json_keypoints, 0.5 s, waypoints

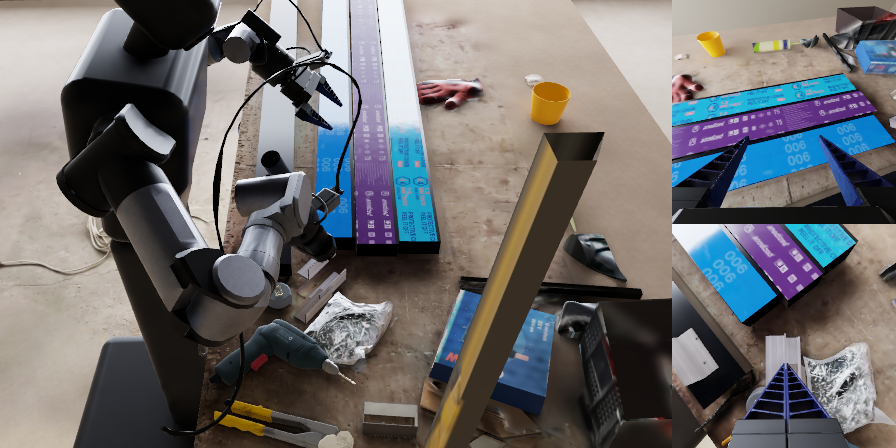R 300 -85 89, 30 37 -88, 77 -63 0, 2. L 340 321 175, 78 -22 -58, -26 -96 1, 103. Camera 301 -974 1044, 2 72 -69, 100 -3 0
{"right": {"points": [264.0, -128.6, 194.5, 291.5, -77.7, 88.7, 308.5, -91.6, 88.7]}, "left": {"points": [245.9, 347.4, 244.5, 323.6, 261.8, 174.9, 356.2, 380.9, 174.2]}}

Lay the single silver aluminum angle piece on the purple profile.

{"right": {"points": [354.7, 24.8, 216.4, 381.2, 75.8, 110.6, 397.0, 63.5, 110.5]}}
